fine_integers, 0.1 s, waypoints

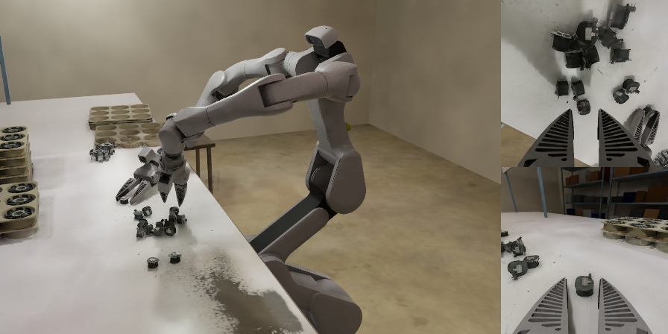R 514 -236 17, 71 61 -36, 65 -76 0, 56. L 382 -27 75, -7 -47 -88, 84 -50 20, 45. Base. Camera 750 1663 820, -34 -88 -34, -93 36 0
51418,-23591,1682,-21650,-8065,-14855,5647,38249,-2726,7477,23887,12855,-4101,4457,0,0,0

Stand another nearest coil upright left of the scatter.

51061,-23410,1743,-21783,-8026,-14872,5764,38087,-2840,7284,23929,12811,-4035,4526,-1,-1,-2
